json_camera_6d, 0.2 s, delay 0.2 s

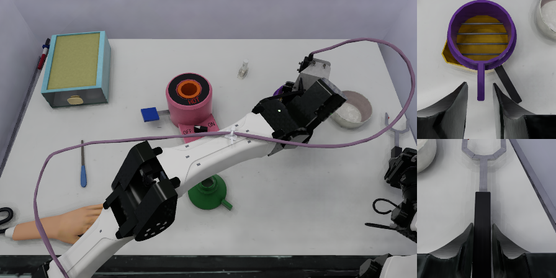R 481 58 768, 29 -59 75, 95 28 -15, 18. L 202 -63 725, 26 -41 87, 95 28 -15, 27. Camera 727, 1 -51 -86
{"right": {"position": [0.481, 0.058, 0.768], "rotation": [0.123, -0.757, -0.641, 0.948, 0.281, -0.149], "gripper": 0.018}, "left": {"position": [0.202, -0.063, 0.725], "rotation": [0.183, -0.866, -0.465, 0.947, 0.283, -0.154], "gripper": 0.027}}

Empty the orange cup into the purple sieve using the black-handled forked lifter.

{"right": {"position": [0.484, 0.052, 0.766], "rotation": [0.115, -0.755, -0.646, 0.948, 0.277, -0.155], "gripper": 0.000}, "left": {"position": [0.202, -0.063, 0.726], "rotation": [0.184, -0.866, -0.465, 0.947, 0.283, -0.154], "gripper": 0.027}}
